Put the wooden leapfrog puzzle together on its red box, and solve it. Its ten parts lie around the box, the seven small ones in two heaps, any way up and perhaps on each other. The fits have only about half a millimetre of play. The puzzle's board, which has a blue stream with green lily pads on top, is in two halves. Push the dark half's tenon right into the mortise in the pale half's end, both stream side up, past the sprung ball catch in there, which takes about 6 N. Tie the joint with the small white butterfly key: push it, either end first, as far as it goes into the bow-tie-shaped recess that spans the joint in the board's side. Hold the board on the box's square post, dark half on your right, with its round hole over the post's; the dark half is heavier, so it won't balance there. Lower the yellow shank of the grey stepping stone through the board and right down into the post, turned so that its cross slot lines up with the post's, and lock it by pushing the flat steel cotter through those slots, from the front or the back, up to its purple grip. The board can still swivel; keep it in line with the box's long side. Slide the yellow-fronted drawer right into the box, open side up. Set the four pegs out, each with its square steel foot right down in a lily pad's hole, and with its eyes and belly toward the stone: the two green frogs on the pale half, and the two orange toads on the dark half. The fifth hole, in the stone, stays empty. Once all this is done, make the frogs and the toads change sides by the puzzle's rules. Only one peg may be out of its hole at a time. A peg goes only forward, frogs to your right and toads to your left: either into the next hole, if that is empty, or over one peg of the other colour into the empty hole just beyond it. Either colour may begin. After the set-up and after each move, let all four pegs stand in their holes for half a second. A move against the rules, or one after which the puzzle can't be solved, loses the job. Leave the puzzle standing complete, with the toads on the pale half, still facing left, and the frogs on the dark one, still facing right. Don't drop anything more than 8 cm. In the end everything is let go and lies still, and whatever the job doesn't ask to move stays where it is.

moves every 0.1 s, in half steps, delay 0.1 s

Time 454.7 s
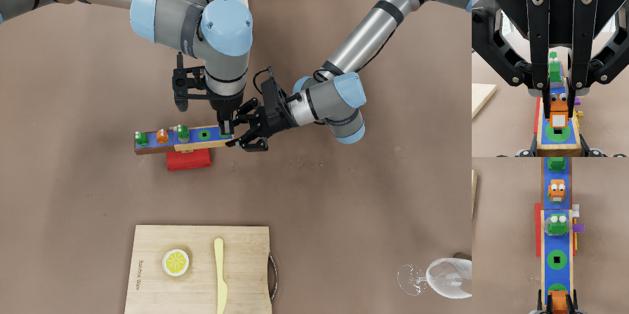C567 R500667338498600501489499599018 L500678337415551488488502599049

hold
R502502500
R502504500
R502504500
R502506500
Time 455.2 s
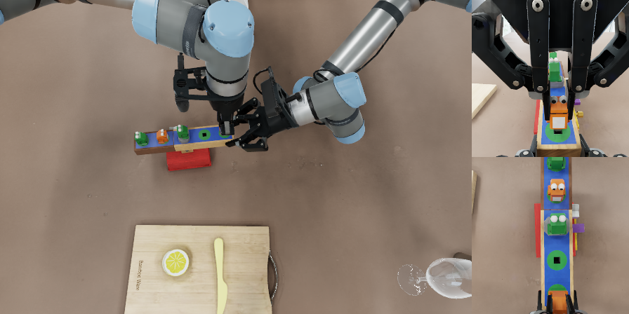C567 R500667338497600501489499599018 L500678337415551488488502599049

R502504500
R502504500
R502504500
R500506500
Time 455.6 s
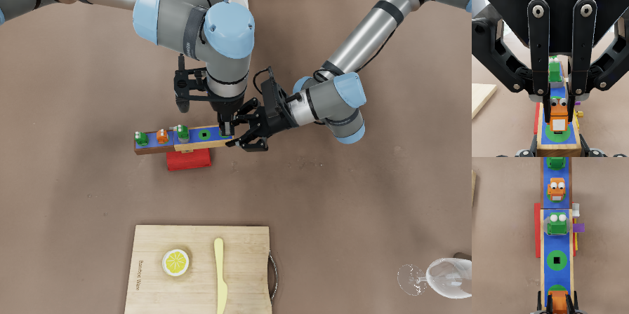C567 R500668338497600501489499599018 L500678337415551488488502599049

R500506500
R500508500
R500508500
R500510500
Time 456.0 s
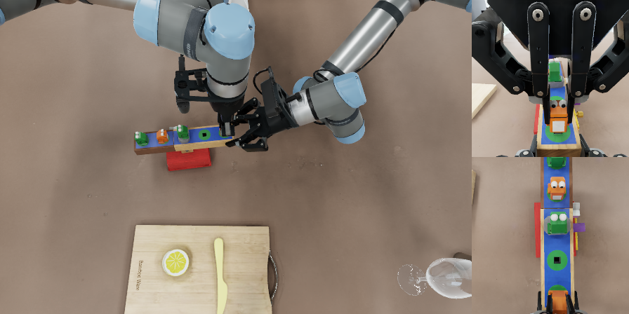C567 R500668338497600500489499599018 L500678337415551488488502599049

R500510500
R500510500
R498510500
R498510500
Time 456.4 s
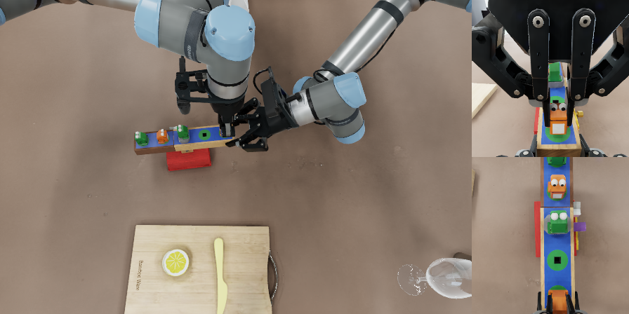C567 R500669338497600500489499599018 L500678337415551488488502599049

R498510500
R498510500
R498510500
R498508500
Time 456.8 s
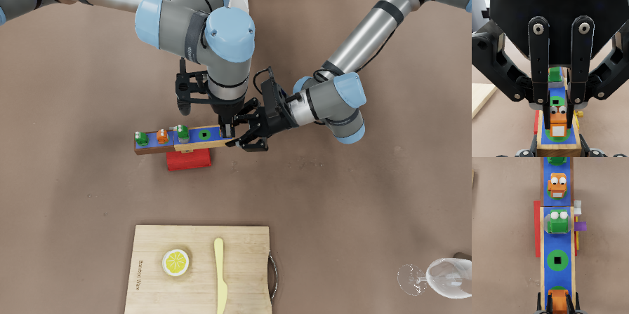C567 R500670338497600501489499599018 L500678337415551488488502599049

R498506500
R498504500
R498504500
hold
hold
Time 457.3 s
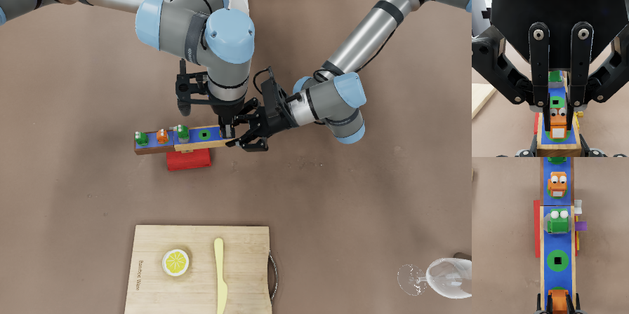C567 R500671338497600500489499599018 L500678337415551488488502599049

hold
hold
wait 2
R498498500500500502540
R498498500500500502540
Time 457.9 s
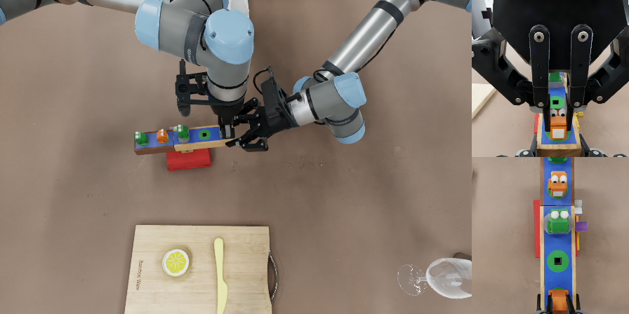C567 R500671338498600500489499599018 L500678337415551488488502599049

R498498500500500502540
R500496500500500502540
R502496500500500500540
R504496500500500500535
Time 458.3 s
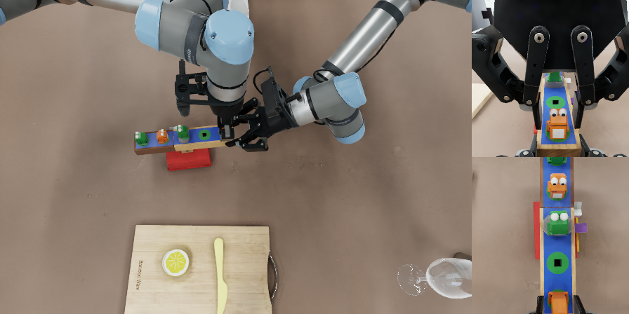C567 R499671338497600501489499599054 L500678337415551488488502599049

R504496500500498500520
R504496500500498500517
R502496500500500500514
R502498500500500500505
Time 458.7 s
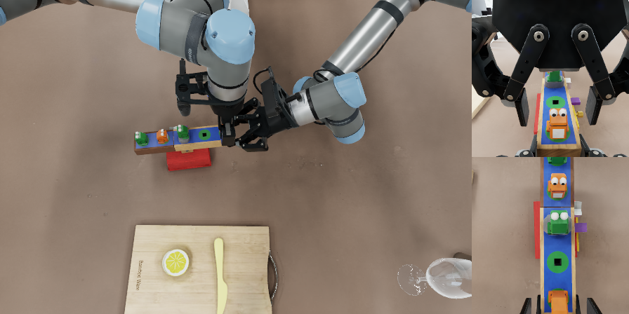C567 R500671338497600501488499599074 L500678337415551488488502599049

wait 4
R476504495
R423512483500500496500
R351516471500500492500
R289514465500500490500
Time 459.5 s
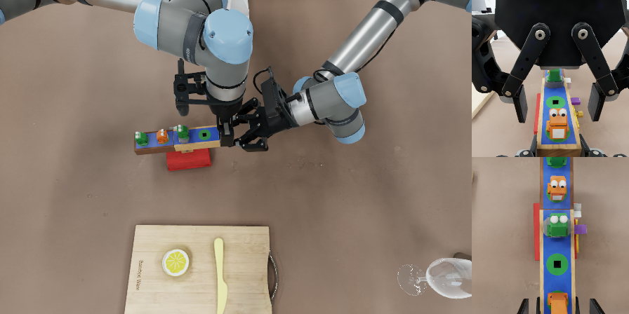C567 R495671337497600501489499599074 L500678337415551488488502599049

R263508470501500488500
R289500479500500490500
R346496489500500492500
R404496494
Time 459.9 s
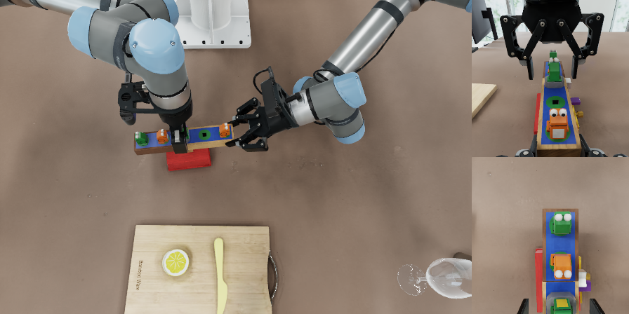C567 R469673333502600501489499599074 L500678337415551488488502599049

R448496498
R474498499
R488498499
R492498498
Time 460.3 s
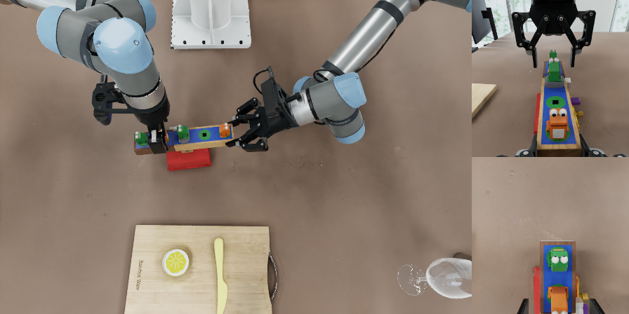C567 R464672333503600501489499599074 L500678337415551488488502599049

R496498498
hold
hold
hold
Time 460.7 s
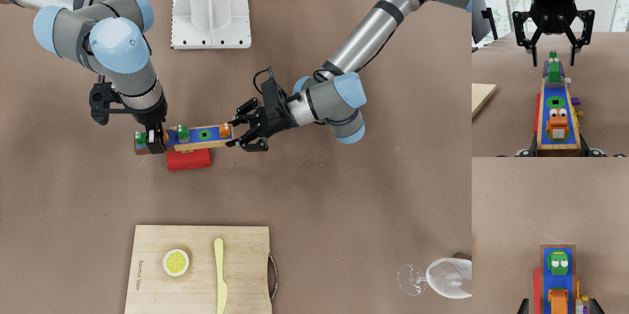C567 R463672333503600501489499599074 L500678337415551488488502599049

hold
R502500500500500500460
R502500500500500500460
R502500500500500500460
hold
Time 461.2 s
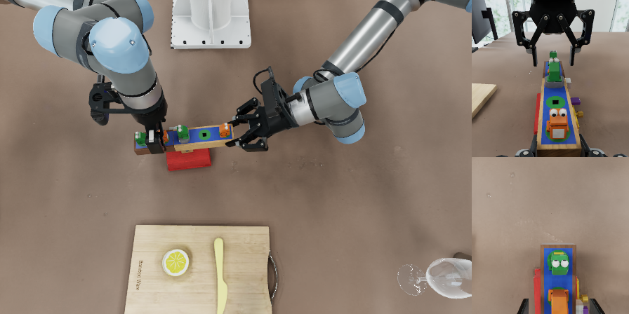C567 R463672333503600501489499599064 L500678337415551488488502599049

R502502500500500500460
R500502500500500500460
R500502502500500500466
R500500502500500500466
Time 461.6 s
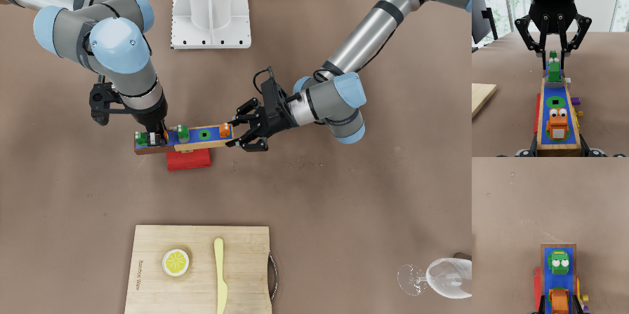C567 R463672333503600501489499599031 L500678337415551488488502599049

R500500502500500500472
R500500502500500500482
R500500502500500500482
R500500502500500500482
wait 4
R500492500
R498486500
R498470500
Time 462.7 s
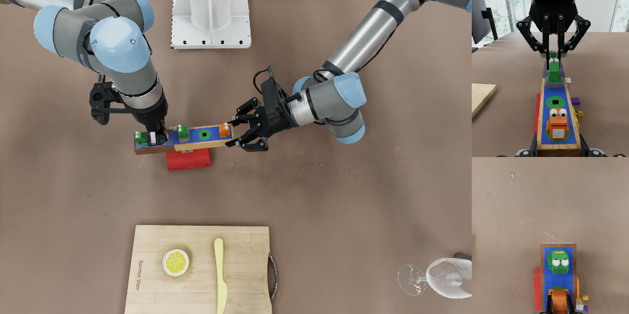C567 R463672333503600501489500599018 L500678337415551489488502599049

R498456498
R498462498
R500470496
R500480494
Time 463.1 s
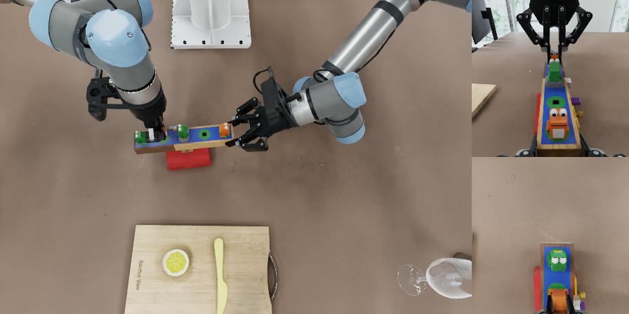C567 R463669333503600501489499599018 L500678337415551489488502599049

R500488494
R502492494
R502494496
R502496496
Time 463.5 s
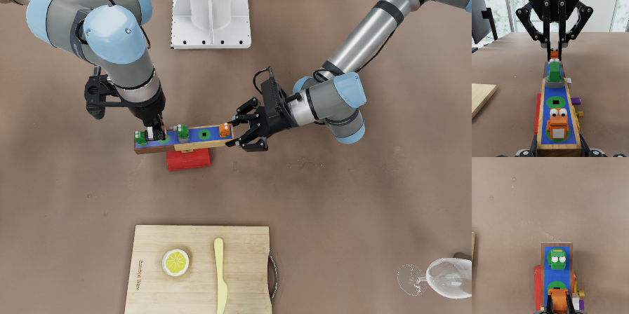C567 R463667333503600501489499599018 L500678337415551488488502599049

R500496496
R500498498
hold
hold
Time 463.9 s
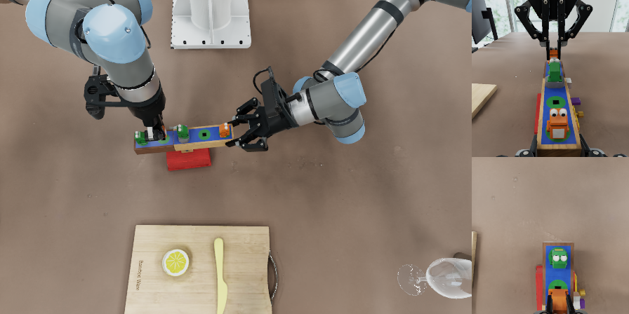C567 R463666333503600501489500599018 L500678337415551488488502599049

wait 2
R500488500
R500476500
R502472500
R504470500
R506472502
R508474502
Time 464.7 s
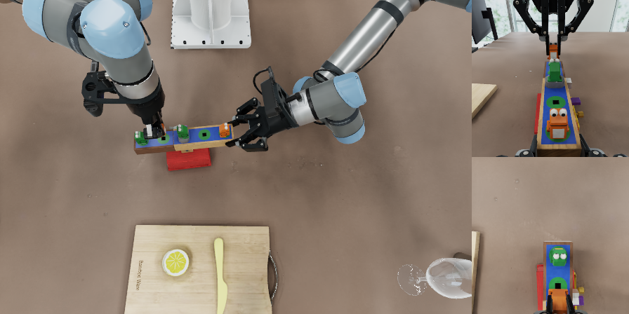C567 R463663333503600501489500599018 L500678337415551488488502599049

R526460505
R544446506
R564428509
R580414512
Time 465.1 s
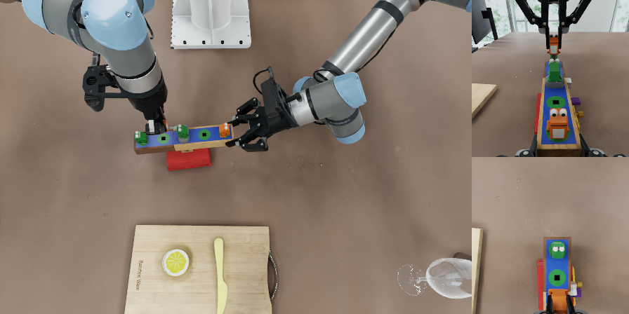C567 R466659333503600501489500599018 L500678337415551488488502599049

R566430509
R546450508
R528472505
R514486505
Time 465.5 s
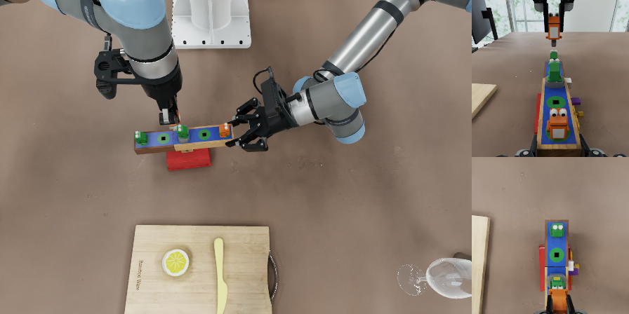C567 R473650334503600501489500599018 L500678337415551488488502599049

R508494502
R504498502
hold
hold
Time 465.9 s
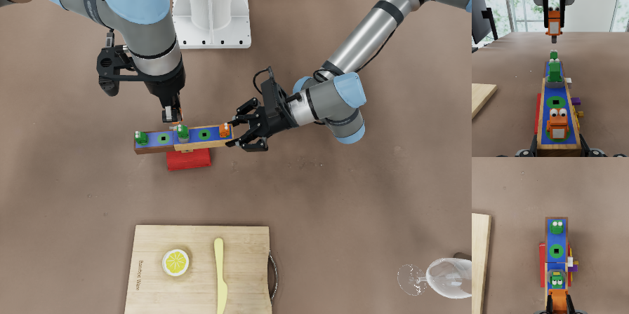C567 R474649334503600501489500599018 L500678337415551488488502599049

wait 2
R526536501
R576600507
R602632512
R590616512
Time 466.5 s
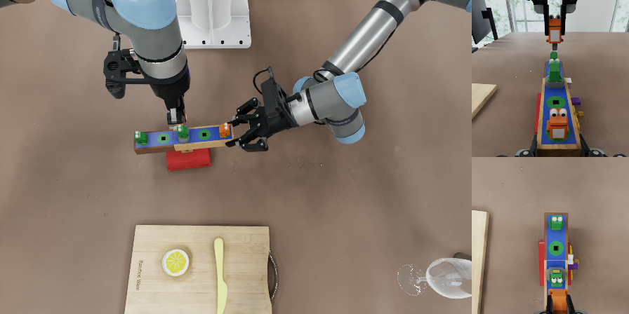C567 R479655335503600501489499599018 L500678337415551488488502599049

R564584511
R536548506
R518524503
R508508500
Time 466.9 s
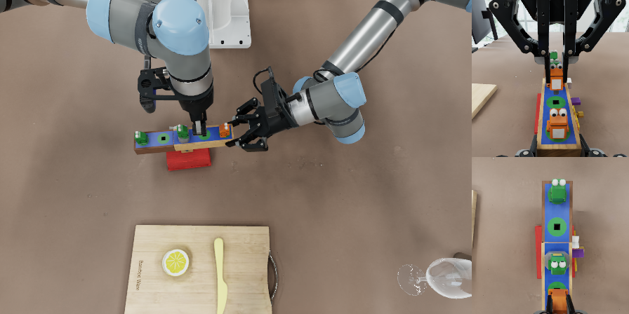C567 R487666336503600501489499599018 L500678337415551488488502599049

hold
R496492498
R492490498
R492490498
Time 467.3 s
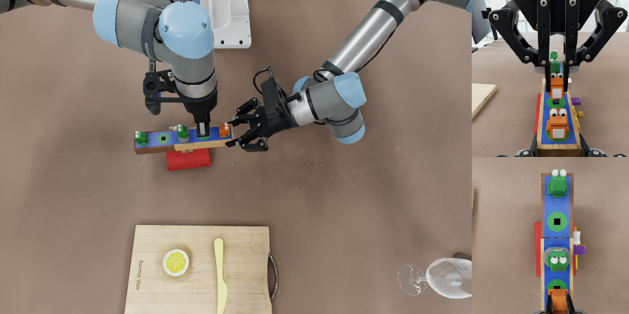C567 R488667336503600501489499599018 L500678337415551488488502599049

R492492498
R492494498
R494500498
hold
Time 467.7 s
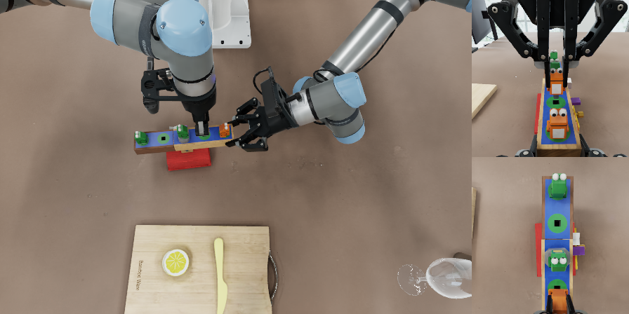C567 R488665336503600501489500599018 L500678337415551488488502599049

hold
hold
hold
hold
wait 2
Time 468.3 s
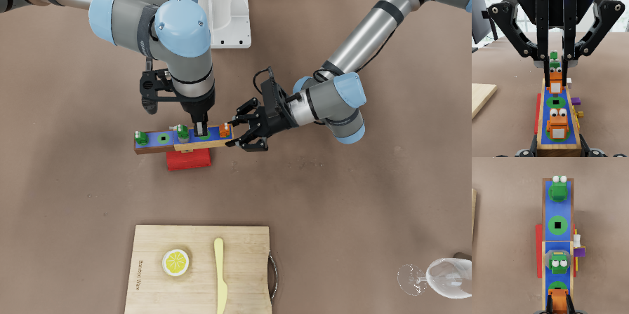C567 R487666336503600501489499599018 L500678337415551488488502599049

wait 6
R502500500
R500502500
R500504500
R500506500
R500508500
R500510500
R498508500
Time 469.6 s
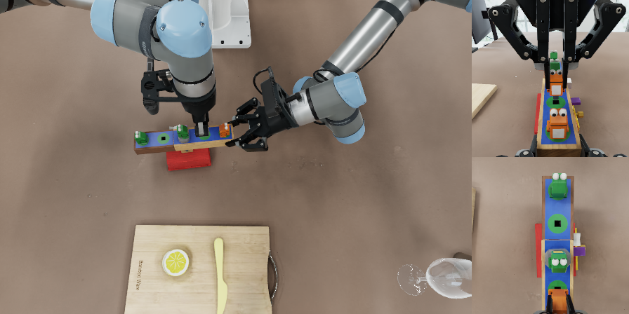C567 R488666336503600501489500599018 L500678337415551488488502599049

R498506500
R498506500
R498508500
R498508500
R498508500
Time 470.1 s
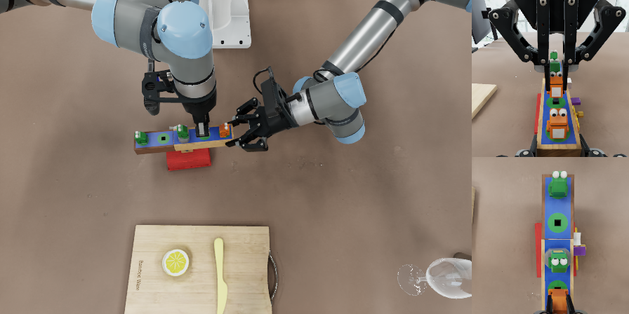C567 R488667336503600501489500599018 L500678337415551488488502599049

R496508500
R496508500
R496508500
R496508500
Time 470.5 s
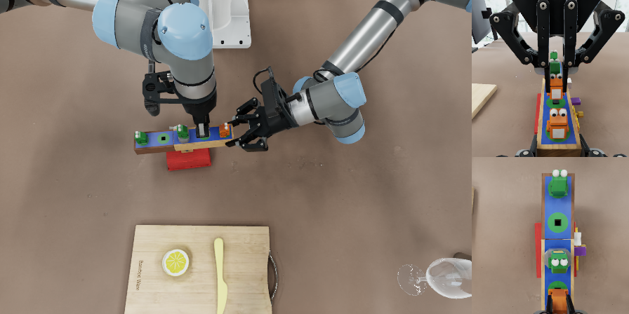C567 R488668336503600501489500599018 L500678337415551488488502599049

R498508500
R498508500
R500508500
R500508500
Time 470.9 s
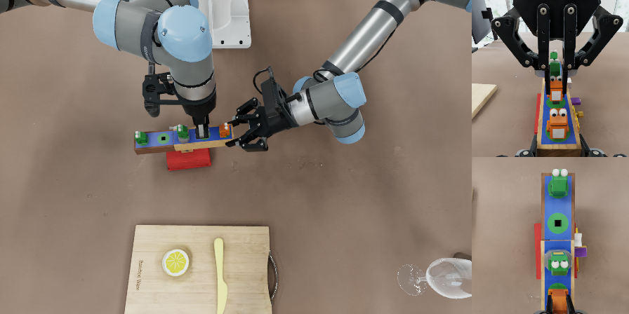C567 R488669336503600501489500599018 L500678337415551488488502599049

R500508500
R500508500
R500508500
R498506500
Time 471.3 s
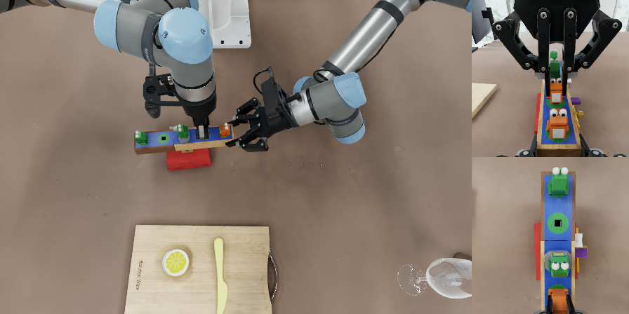C567 R488670336503600501489500599018 L501678337415551488488502599049

R498506500
R498506500
R498508500
R500508500
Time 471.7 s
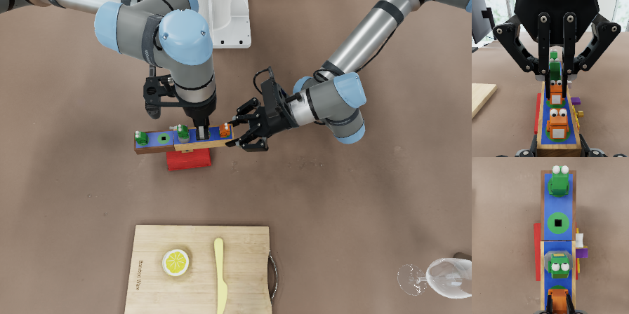C567 R488671336503600501489500599018 L501678337415551488488502599049

R500506500
hold
hold
hold
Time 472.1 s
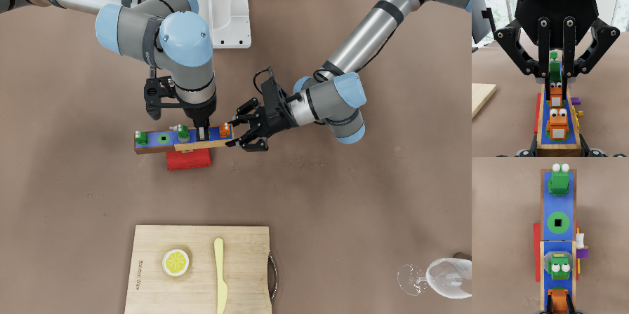C567 R488671336503600501489500599018 L500678337415551488488502599049

hold
R498498500500500502529
R498498500500500502529
R498498500500500502529
R498496500500500502529
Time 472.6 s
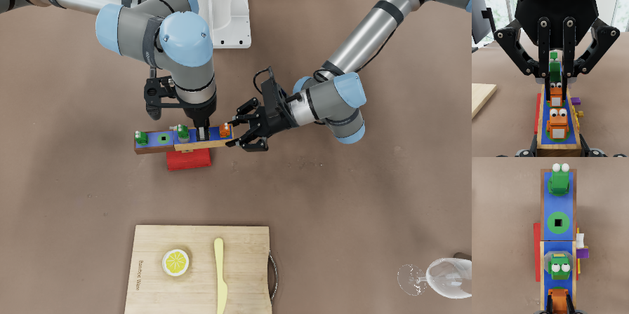C567 R488671336503600501489500599021 L500678337415551488488502599049

R500496500500500500526
R502496500500500500509
R504496500
R504496500
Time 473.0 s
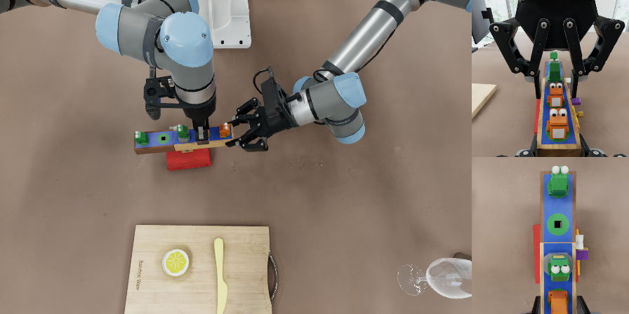C567 R487671336502600501489499599047 L500678337415551488488502599049

hold
hold
hold
hold
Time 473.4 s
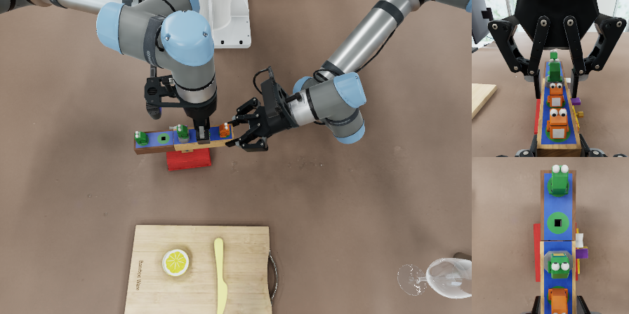C567 R488671336502600501489500599047 L500678337415551488488502599049

hold
R474496497500500502500
R426486491498498504500
R400480488498498506500
R409484486498498506500
R432488491
R460494494
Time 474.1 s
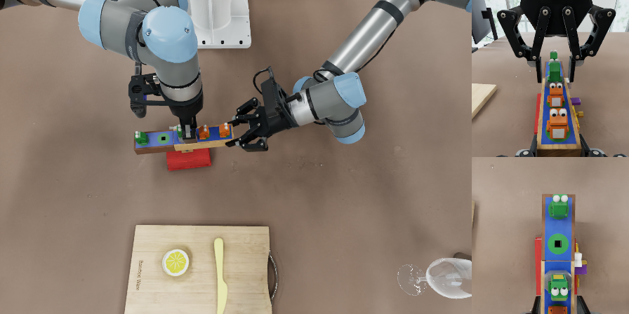C567 R479669335501600500488500599047 L500678337415551488488502599049

R476498497
R486500497
R490502498
R494502498
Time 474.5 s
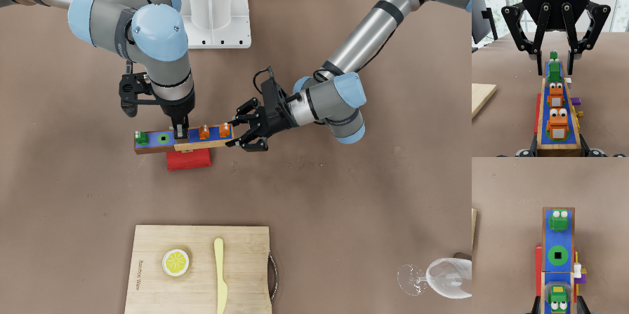C567 R476668335500600500487500599047 L500678337415551488488502599049

hold
hold
hold
hold
